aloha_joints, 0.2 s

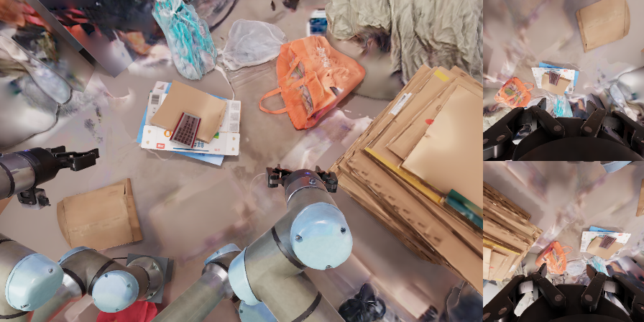R joints 46 -127 110 -96 -70 -41, 381 -277 632, 49 0 -87, -2 100 -1, 87. L joints 72 -127 112 -105 -83 -14, 377 276 636, 50 -2 -87, 2 100 -1, 88. Camera 241 -193 1255, 23 8 -97, 10 -99 -6
[1.264, -2.213, 1.946, -1.825, -1.445, -0.244, 1.00, 0.798, -2.210, 1.923, -1.683, -1.225, -0.707, 1.00]

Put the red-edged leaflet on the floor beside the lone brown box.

[1.258, -2.220, 1.980, -1.864, -1.442, -0.209, 1.00, 0.798, -2.210, 1.923, -1.683, -1.225, -0.707, 1.00]
